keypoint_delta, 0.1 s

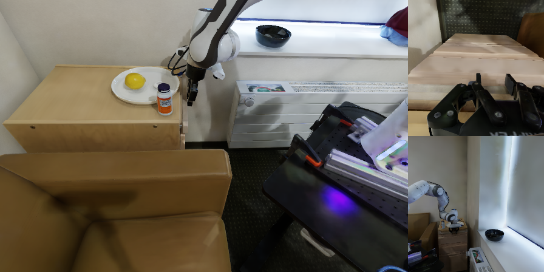R -30 516 714, -16 99 -4, 8 -2 -100, 44. Camera 503, 4 71 70, 100 -6 0

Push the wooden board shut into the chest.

R495503499499499510499501501
